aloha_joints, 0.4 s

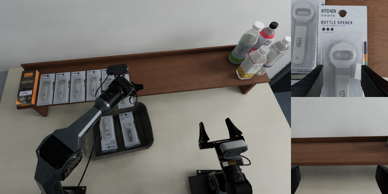R joints 4 2 0 2 4 0, 190 -290 242, 100 6 0, 6 -100 -3, 100. L joints -35 113 -99 19 63 -52, 398 45 188, 44 1 -90, 7 -100 2, 46. Camera -3 9 902, 45 -7 -89, -11 -99 2
[-0.611, 1.979, -1.733, 0.337, 1.100, -0.902, 0.46, 0.068, 0.027, 0.002, 0.028, 0.063, -0.002, 1.00]

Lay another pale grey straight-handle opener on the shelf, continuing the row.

[-0.551, 2.110, -1.965, 0.291, 1.165, -0.767, 0.39, 0.068, 0.027, 0.002, 0.028, 0.063, -0.002, 1.00]
